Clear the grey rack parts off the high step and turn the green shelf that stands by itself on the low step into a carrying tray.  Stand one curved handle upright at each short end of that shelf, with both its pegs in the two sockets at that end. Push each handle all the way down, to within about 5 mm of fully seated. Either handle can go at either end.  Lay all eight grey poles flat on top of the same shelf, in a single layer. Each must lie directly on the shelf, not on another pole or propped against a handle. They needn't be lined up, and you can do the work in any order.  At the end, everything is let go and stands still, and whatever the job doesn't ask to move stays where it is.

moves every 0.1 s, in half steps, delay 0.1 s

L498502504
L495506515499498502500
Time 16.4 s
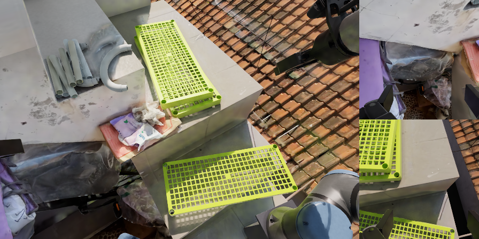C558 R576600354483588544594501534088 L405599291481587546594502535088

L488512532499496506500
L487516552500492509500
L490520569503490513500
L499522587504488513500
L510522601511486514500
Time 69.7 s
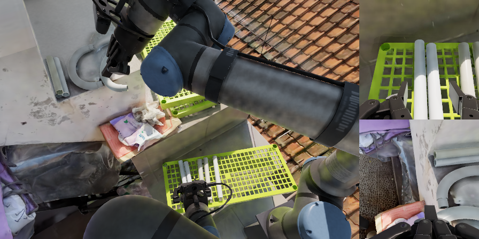C558 R447598348438578492477492597000 L507702304486569571598501518055

R430544528487544467500
R453532517492532476500
R477516506498514490500
R495504502
hold
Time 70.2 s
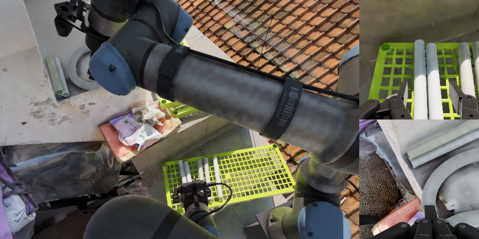C558 R437604352450587499498500600000 L507702304486569571598501518055

hold
hold
R500500500500500500540
R500500500500500500540
R500500500500500500540
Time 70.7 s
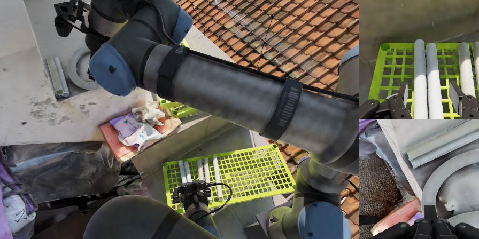C558 R437604352450586499498500600014 L507702304486569571598501518055

R500500500500500500530
R500500500500500500517
hold
hold
hold
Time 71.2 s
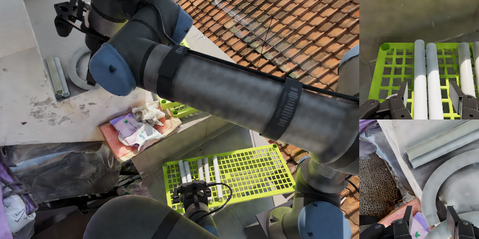C558 R437604352450586499498500600044 L507702304486569571598501518055

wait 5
R493510501
R487520500500502500500
R482526500
R489520499
R493514501
R493516501
R488522501
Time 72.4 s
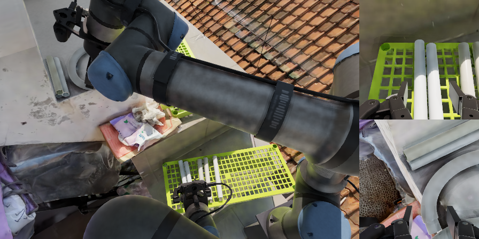C558 R435608352450586499498500600044 L507702304486569571598501518055

R487524498
R489522499
R491518500
R493516501
R493512501
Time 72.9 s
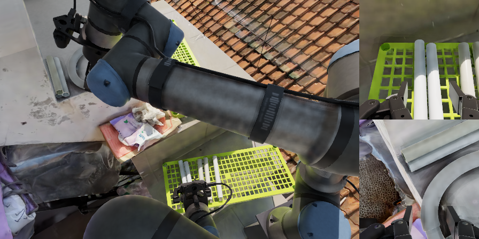C558 R433612352450586499498500600044 L507702304486569571598501518055

R496512500
R496508500498502499460
R498504499500502500460
R498504499500500500460
R500502500500500500473
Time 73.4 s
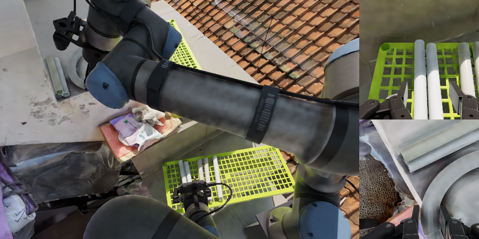C558 R432613352450586500499500600024 L507702304486569571598501518055

R500502500500500500476
R501502503500500500476
R499502502500500500476
hold
hold
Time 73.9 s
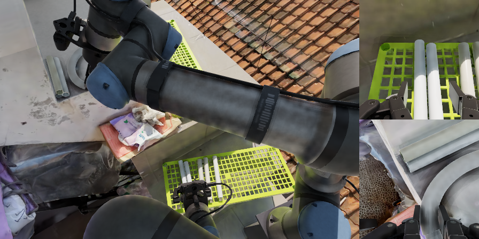C558 R432613352450586499499500600024 L507702304486569571598501518055

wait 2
R501490494
R501480489
R500472487
R502466487
R502464487
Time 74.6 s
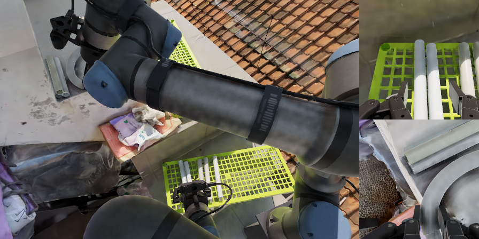C558 R432610350450587499499501600024 L507702304486569571598501518055

R502466487
R499476493
R500488496
R501492498
R501494498
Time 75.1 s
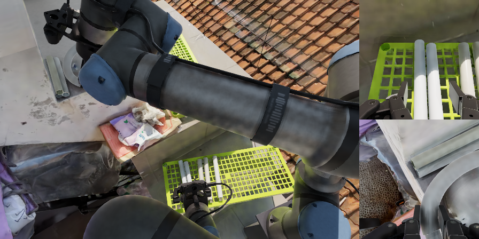C558 R432606348450587499499500600024 L507702304486569571598501518055

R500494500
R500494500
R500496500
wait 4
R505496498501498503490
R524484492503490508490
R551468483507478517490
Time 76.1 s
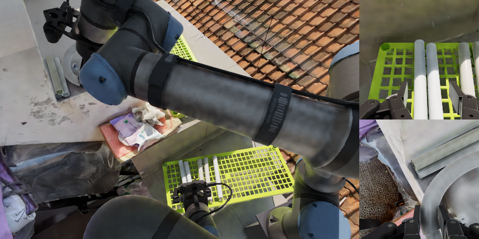C558 R433605348448585499497500600024 L507702304486569571598501518055

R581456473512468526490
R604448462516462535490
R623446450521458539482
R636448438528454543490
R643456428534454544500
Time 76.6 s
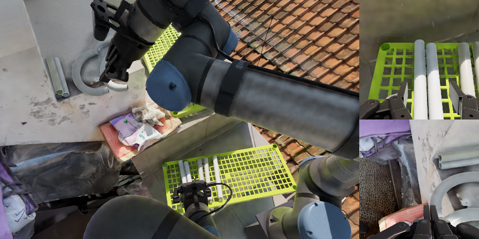C558 R457593339429569491470481594000 L507702304486569571598501518055

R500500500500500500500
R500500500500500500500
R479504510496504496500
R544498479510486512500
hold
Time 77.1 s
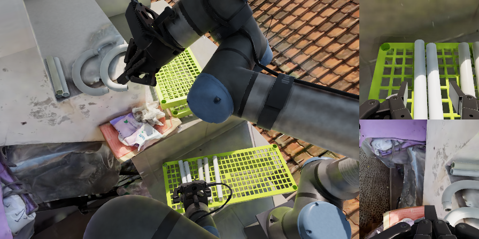C558 R463590335424564489465473590000 L507702304486569571598501518055

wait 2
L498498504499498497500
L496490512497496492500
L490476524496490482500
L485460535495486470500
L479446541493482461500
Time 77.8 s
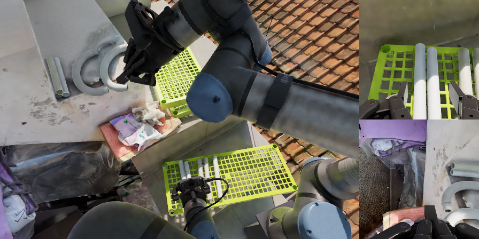C558 R463591335424564489465473590000 L506699307490572568597492523055

L474432543495478453500
L468418542495476448500
L462406537495472444500
L458394530496472440500
L458388521499472439500
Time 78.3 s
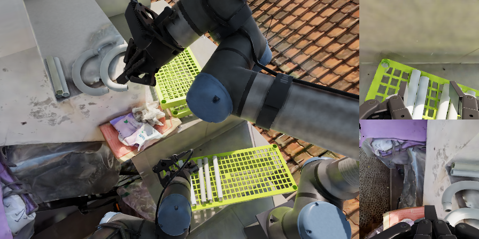C558 R463591335424564489465473590000 L499680316508576565580456541055

L458384513501474440500
L462384504504476444500
L467386495504478446500
L474396489506480452500
L478408487506482456500
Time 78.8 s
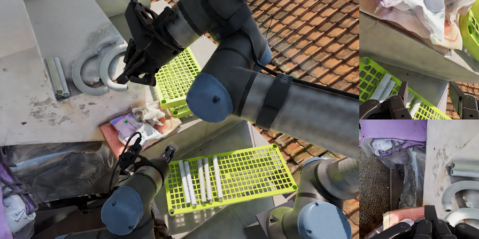C558 R463591335424564489465473590000 L491654316528566570545427551055

L484426487506486465500
L487444489504490473500
L495466493503494486500
L497486496501498494500
hold
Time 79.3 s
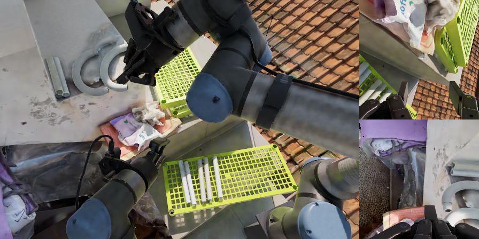C558 R463591335424564489465473590000 L489642314534557574526418551055

hold
hold
hold
L457460528511492505500
L362366574530478520500
L275280600549466536500
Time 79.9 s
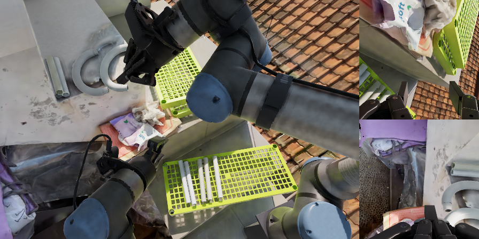C558 R463591335424564489465473590000 L481634319529553580527416547055

L333334566535476529500
L386388530523484521500
L460456509507494508500
L466464505506494505500
hold
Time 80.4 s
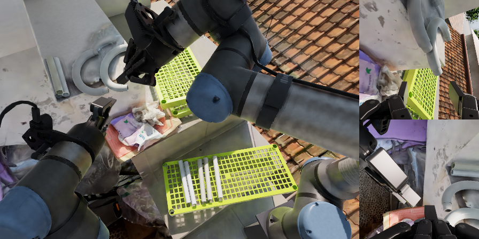C558 R463591335424564489465473590000 L454608329509540591535413535055

hold
hold
hold
L478502518499498493500
L420502552499494475500
L362504579498490459500
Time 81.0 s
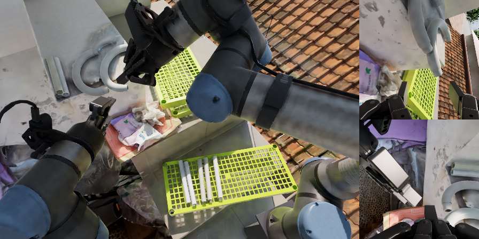C558 R463591335424564489465473590000 L450608332510540591530411536055

L364504571499492462500
L424502536499496479500
L479500510
hold
hold
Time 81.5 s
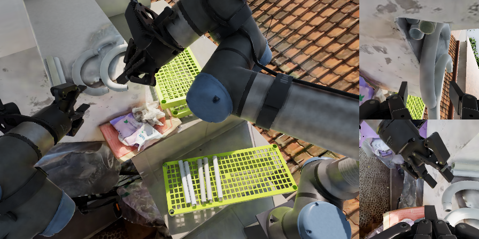C558 R463591335424564489465473590000 L433609341514539591513408537055

hold
L501504512500500500490
L503510521500500500490
L504512524500502500490
L502506514
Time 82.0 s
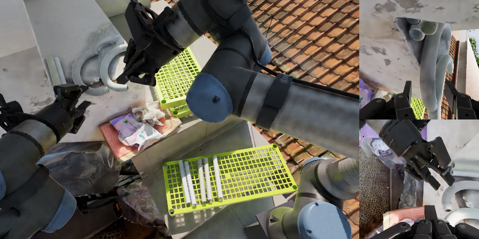C558 R463591335424564489465473590000 L433611343514539591513408537045

L500502509
L503502513
L504506520
L503506521
L502506519
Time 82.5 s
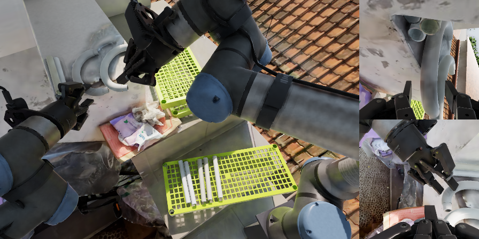C558 R463591335424564489465473590000 L434612347514539591513408537044

L502504514
L503504513
L502502510
L502502510
L500500504500500500460
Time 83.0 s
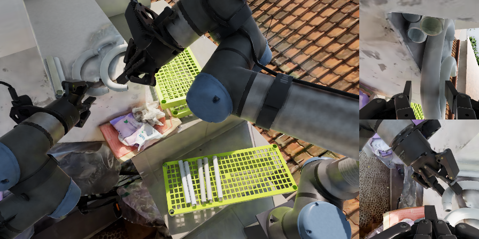C558 R463591335424564489465473590000 L434613349514539591513408537044

L501500503500500500460
L500498500500500500460
L499498502500500500475
L499498502500500500477
L500498500500500500477
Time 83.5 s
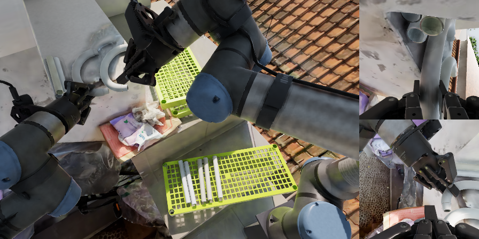C558 R463591335424564489465473590000 L434613350514539591513408537024

L500500500500500500477
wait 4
L502490496
L504478491
L505472489
L504472491
L504472491
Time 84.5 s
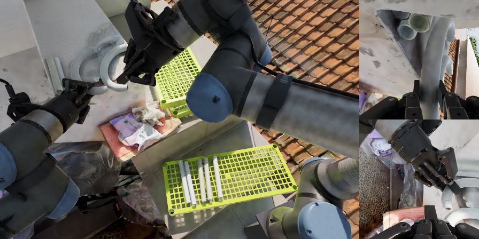C558 R463591335424564489465473590000 L435609348515539591513408537024

L504472491
L503482495
L501492498
hold
hold
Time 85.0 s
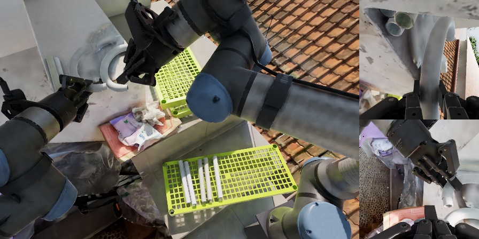C558 R463591335424564489465473590000 L436606347515539591513408537024

hold
R504510500
R515538501497500501500
R531578500495500502500
R551612496492498503500
R570636490492496503500
R588648481491496504500
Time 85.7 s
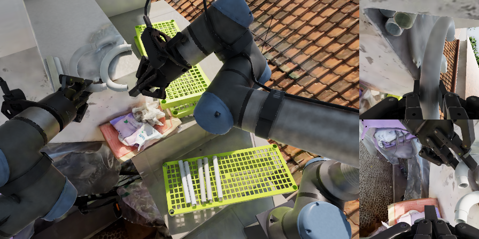C558 R471610335424563486464477590000 L436606347514539591513408537024

R601650468490496506500
R609642456490498506500
R610626450490498506500
R599604449493498505500
R580576457493498505500
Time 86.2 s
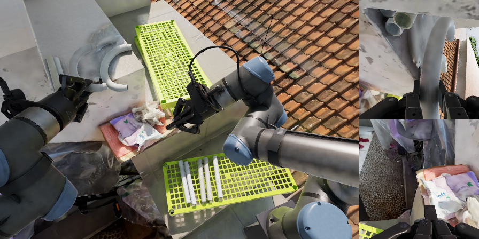C558 R495641326421558479463482591000 L436606347514539591513408537024

R551544470
R522516487
R504502496
hold
hold
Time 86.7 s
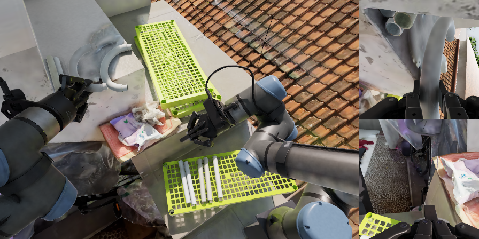C558 R501647322421557478463484591000 L436606347514539591513408537024

hold
R533556505497502492500
R609672505491506478500
R687764484482510464500
R642688479485506472500
R601614468488504483500
R537540485495502493500
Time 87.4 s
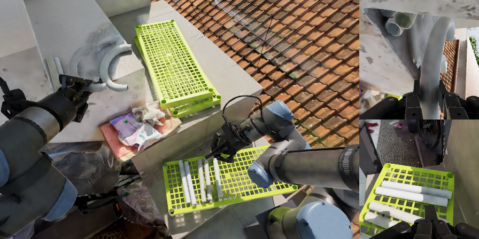C558 R527682320431568476465498594000 L436606347514539591513408537024

R531534487496502496500
hold
hold
hold
hold
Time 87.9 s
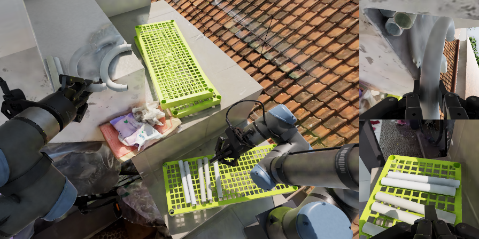C558 R531687318432569475466500594000 L436606347514539591513408537024

L522492496504500502490
L578468479512500504490
L646440454521500502490
L682420428530502499490
L670420415532502494490
L618442429525502495490
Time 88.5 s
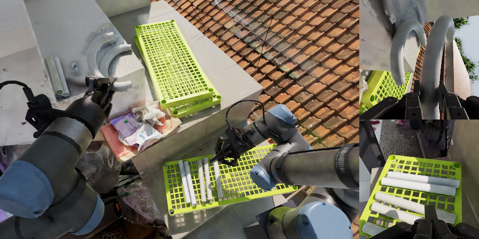C558 R531687318432569475466500594000 L464592336515523596514403521024

L556474463513502496490
L514496489
L501504498
hold
hold
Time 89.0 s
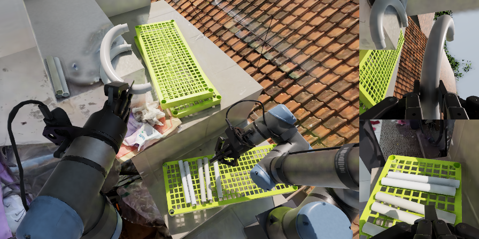C558 R531687318432569475466500594000 L471589331516517597512402515023

hold
L506508501
L520522501496500503490
L539544497493502505490
L560568492488504510490
L579588486487508513490
L593604475485508517490
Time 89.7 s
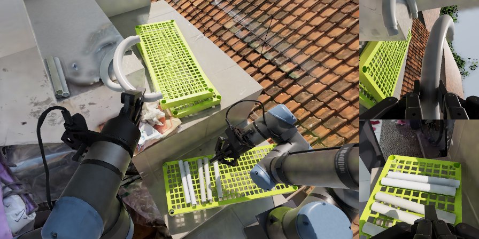C558 R531687318432569475466500594000 L480600330517524596518404521023

L603616460485510521490
L609624443484510528490
L609628425484514532490
L604624409487514536490
L590618395488516537490
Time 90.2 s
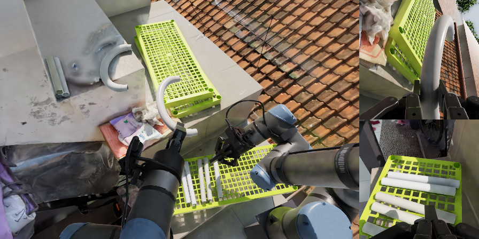C558 R531687318432569475466500594000 L504627316518539590540413529023

L578606389492514538490
L559594386495516538490
L546578391498514535490
L530564401500514531490
L519548418502512528490
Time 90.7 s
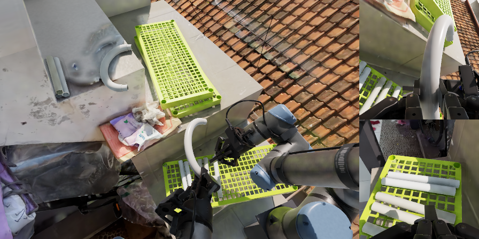C558 R531687318432569475466500594000 L518648292516547587566429527023

L509534437503510521490
L505518462502506514490
L502508483501502507490
L500502496
hold
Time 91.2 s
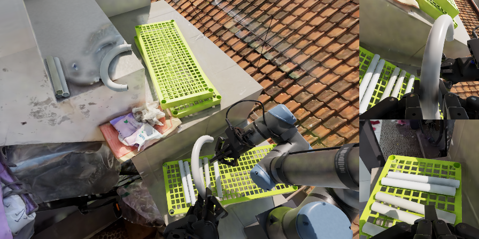C558 R531687318432569475466500594000 L519652283514548587574437523023

hold
hold
L496514503498498504490
L479552510493492519490
L456600516485484539490
L432638515479478561490
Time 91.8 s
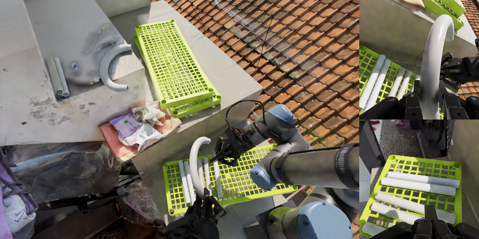C558 R531687318432569475466500594000 L515661285505552585579446529023

L414652506476476575490
L404648495476480584490
L403628485480484584490
L413602481485490580490
L431572481490494564490
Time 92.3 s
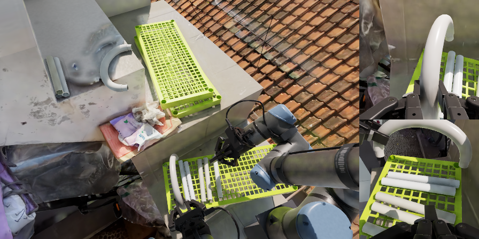C558 R531687318432569475466500594000 L494692283458553573588507546023

L457542487492498543490
L481516493496500518490
L496504498
hold
hold
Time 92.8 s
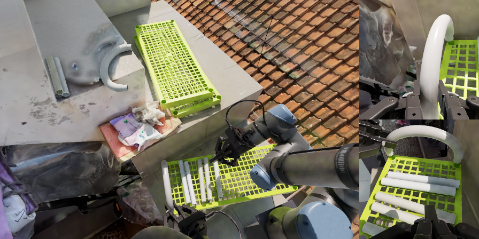C558 R531687318432569475466500594000 L489697282448547571585525546023

hold
L501504503
L502512505
L501516507498502499490
L501512507
L500504504
hold
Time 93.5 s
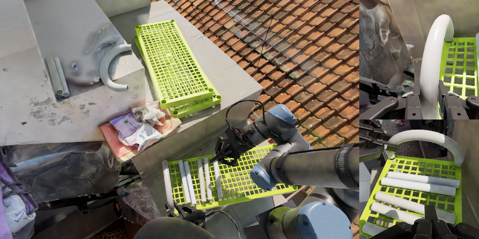C558 R531687318432569475466500594000 L489699283449548571586525545023

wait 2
L497500501
L497502501
hold
L498504499
L498506499
L498506499
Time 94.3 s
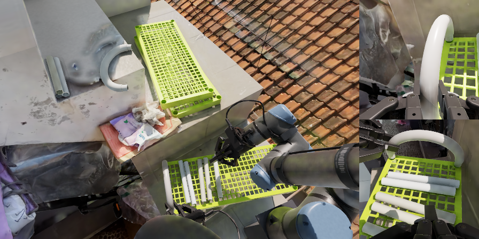C558 R531687318432569475466500594000 L489699283449548571586525545023

L500506500
L500506500
L500506500
L500506500
L500506500
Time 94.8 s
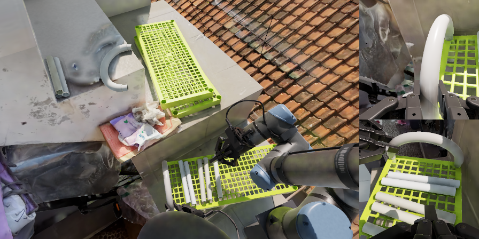C558 R531687318432569475466500594000 L489701283449548571586525545023

L500508500
L500506500
L501506498
L500500500
L500500500
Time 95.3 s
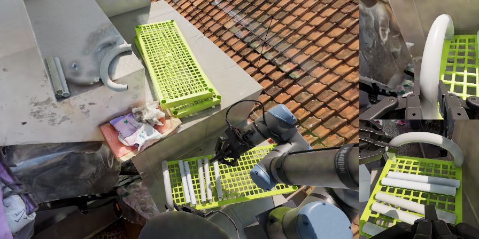C558 R531687318432569475466500594000 L489701283449548571586525545023

L500494500
hold
hold
hold
hold
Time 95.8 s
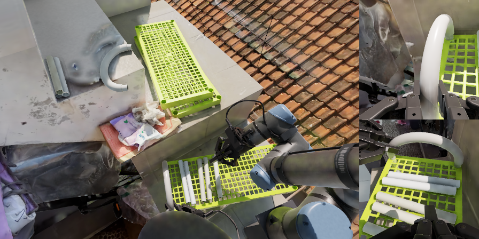C558 R531687318432569475466500594000 L489701283449548571586525545023

L499498502
L497496501
L497498501
L500500500
L501504503
L500504500
L500504500
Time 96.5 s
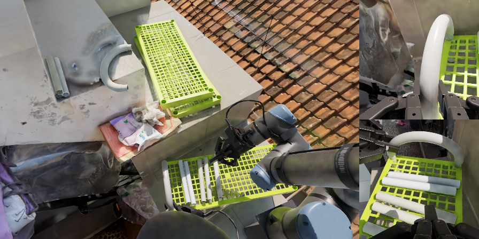C558 R531687318432569475466500594000 L489701283449548571586525545023

L500504500
L500504500
hold
hold
hold
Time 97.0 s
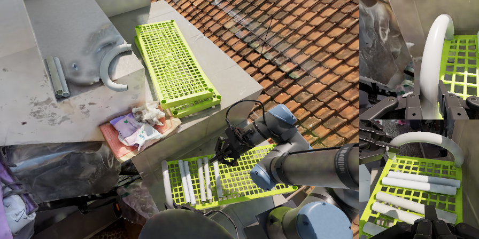C558 R531687318432569475466500594000 L489701283449548571586524545023

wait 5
L500504500
L500506500
L500506500
hold
hold
hold
hold
L502502501
L502506501
L500508500
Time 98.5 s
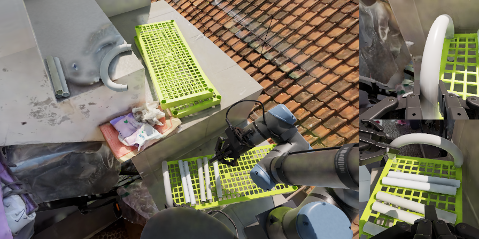C558 R531687318432569475466500594000 L489702283449548571586525545023

L500508500
L500506500
L500506500
L500504500
hold
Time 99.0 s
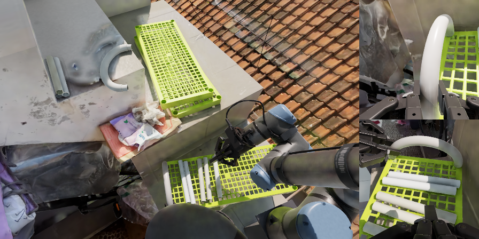C558 R531687318432569475466500594000 L489703283449548571586525545023

hold
L500500500499500502525
L500500500499500502525
L500500500499500502525
L500500500500500500516
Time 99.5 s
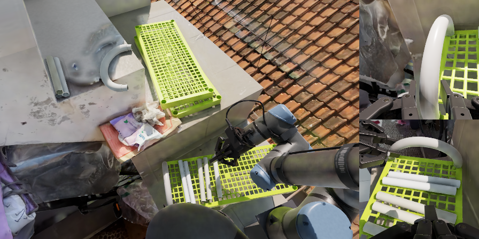C558 R531687318432569475466500594000 L489704283448548571585526545046

hold
hold
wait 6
L506492492
L512484486
L514476480
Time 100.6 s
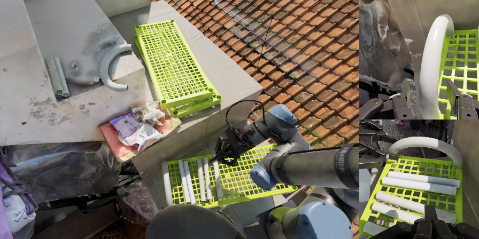C558 R531687318432569475466500594000 L490703282448548571585526545049

L513476479
L513476479
L514478480
L514478480
L514478480
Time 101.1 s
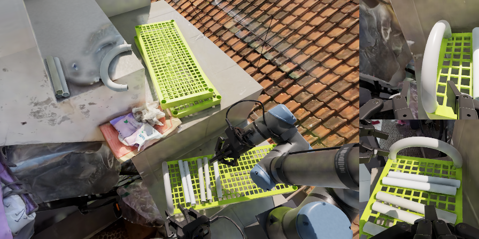C558 R531687318432569475466500594000 L493698278448548571585526545049

L510486489
L504494496
hold
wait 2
R485480517504502500500
R451424558510510503500
